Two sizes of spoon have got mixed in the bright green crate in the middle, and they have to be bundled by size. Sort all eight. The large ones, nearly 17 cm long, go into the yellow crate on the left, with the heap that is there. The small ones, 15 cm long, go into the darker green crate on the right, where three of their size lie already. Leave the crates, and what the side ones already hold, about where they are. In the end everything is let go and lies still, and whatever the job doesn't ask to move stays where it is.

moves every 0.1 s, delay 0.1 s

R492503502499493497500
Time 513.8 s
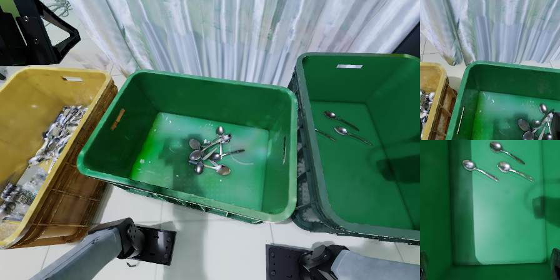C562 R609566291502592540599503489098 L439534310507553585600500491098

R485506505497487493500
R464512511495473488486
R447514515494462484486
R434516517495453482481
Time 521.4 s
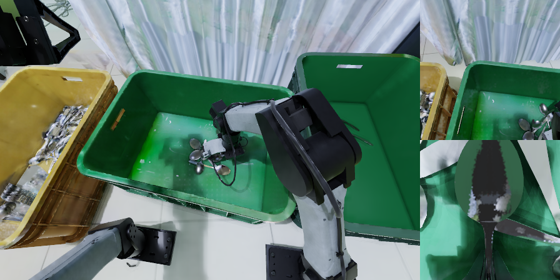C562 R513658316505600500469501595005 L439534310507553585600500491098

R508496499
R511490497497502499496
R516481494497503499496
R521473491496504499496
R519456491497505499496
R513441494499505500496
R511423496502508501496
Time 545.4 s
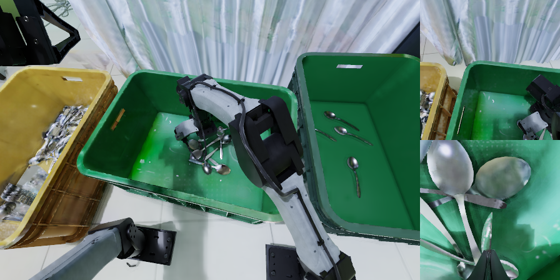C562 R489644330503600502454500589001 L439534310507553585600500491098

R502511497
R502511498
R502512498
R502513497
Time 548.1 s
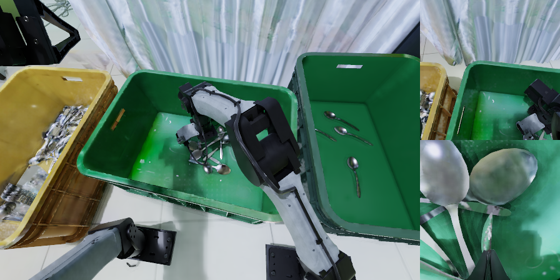C562 R489651330503600503454499589001 L439534310507553585600500491098

R497508509503501502532
R497508509503501502532
R498507507502501502521
R499504505
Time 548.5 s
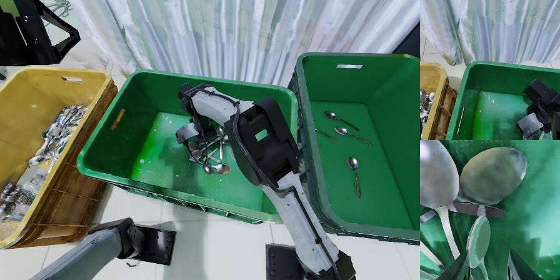C562 R488652331502600504454497588032 L439534310507553585600500491098

R500502505
R500502505
R502493508504502503500
R503483512507502505500
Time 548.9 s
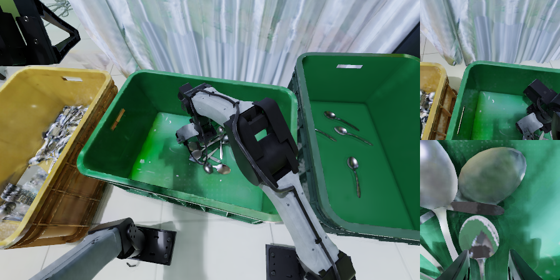C562 R488652331502600505454497588032 L439534310507553585600500491098

R512477515508504505500
R518466520509506506500
R519462525510507507500
R517466523509506506500
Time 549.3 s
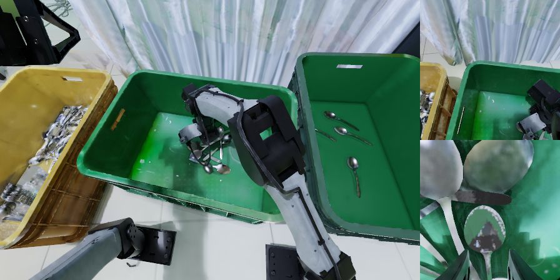C562 R492651332501600506456495590032 L439534310507553585600500491098

R510477515507504504500
R503485508505502503500
R501487506504501502500
R500486507504501503500
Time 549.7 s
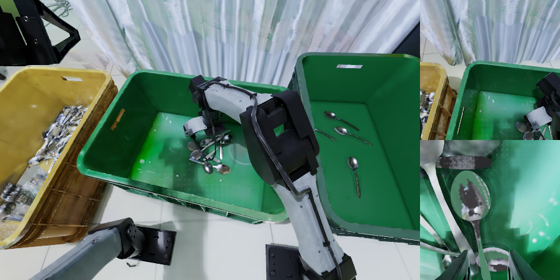C562 R496647335499600509460491591032 L439534310507553585600500491098

R500485507504501503500
R499485507505501503500
R499485507505501503500
R499485507504501503500
R499484507504501503500
R499484507504501503500
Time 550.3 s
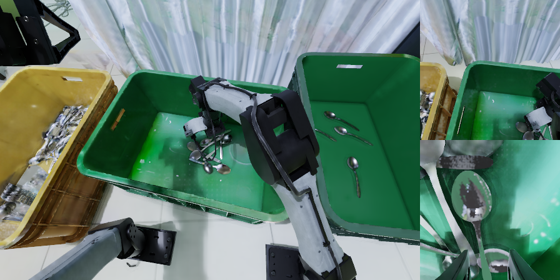C562 R496648335499600509460491591032 L439534310507553585600500491098

R499484507504501503500
R499484507504501503500
R498484507504501503500
R498484507504501503500
R498484507504500503500
R498485506504501503500
R498485506504501502500
R498485506504501502500
R499486506504501502500
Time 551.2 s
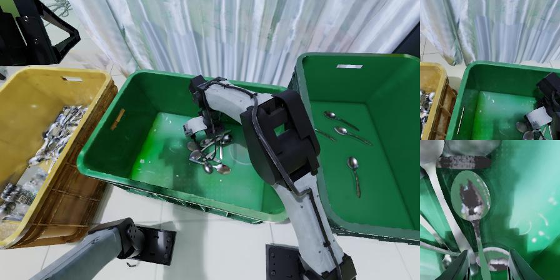C562 R496647335499600510460491591032 L439534310507553585600500491098

R499487507504501502500
R499487507504501502500
R499487506504501502500
R499486506504501502500
R499487506504500502500
R500487507504500502500
R499494505504495501493
R498501502503489500493
R498508500502489500491
R499514499501491500495
